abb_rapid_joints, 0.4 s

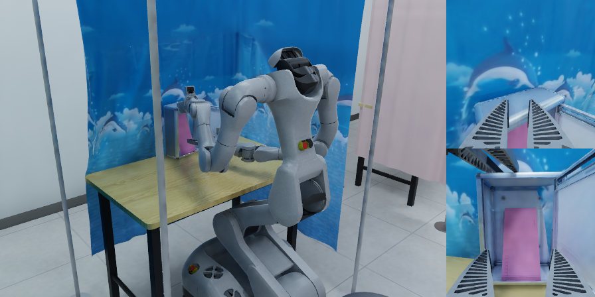R joints -74 -16 -29 -94 12 7 -19, 654 -66 108, 98 17 -1, 17 -98 0, 119. L joints 55 5 20 -119 -15 50 5, 709 -23 293, 91 -39 -16, -40 -92 0, 40. Camera -1007 1163 801, 72 -61 -34, -65 -76 0
T_ROB_R: MoveAbsJ [-73.5,-15.8,-29.2,-93.8,12.0,6.8,-19.2], vmax, fine, tool0;
T_ROB_R: g_MoveTo 119.0;
T_ROB_L: MoveAbsJ [54.8,5.5,19.8,-118.8,-14.6,49.5,4.6], vmax, fine, tool0;
T_ROB_L: g_MoveTo 39.7;

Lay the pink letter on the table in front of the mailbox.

T_ROB_R: MoveAbsJ [-66.2,-12.7,-29.2,-87.6,13.4,3.3,-17.8], vmax, fine, tool0;
T_ROB_R: g_MoveTo 120.0;
T_ROB_L: MoveAbsJ [55.2,5.6,19.9,-118.3,-14.7,51.2,4.7], vmax, fine, tool0;
T_ROB_L: g_MoveTo 40.1;
